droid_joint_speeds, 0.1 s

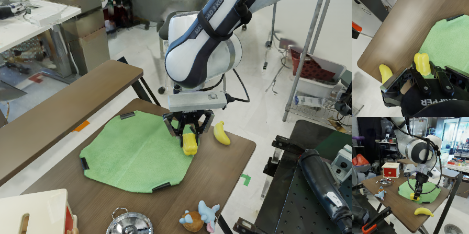R joints -16 49 7 -104 3 143 37, 582 -64 34, -15 16 -98, 76 64 -1, 40. Camera 300 456 620, 41 -65 -64, -85 -53 0

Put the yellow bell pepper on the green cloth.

[0.00, -0.01, 0.00, 0.00, 0.00, 0.00, 0.00, 1.00]
